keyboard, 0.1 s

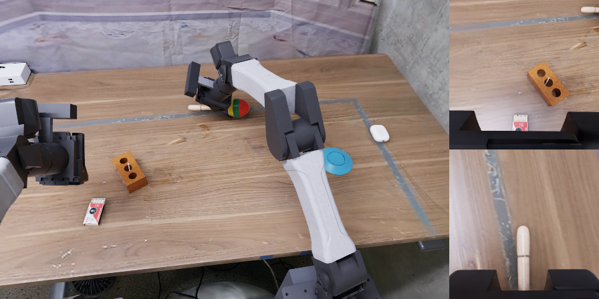R -21 677 714, -48 81 35, 9 -34 93, 13. L -310 558 369, 2 78 62, 100 -1 -1, 32. Camera 699, 1 78 63, 100 -1 0

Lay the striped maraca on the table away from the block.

R> x13 L> x1
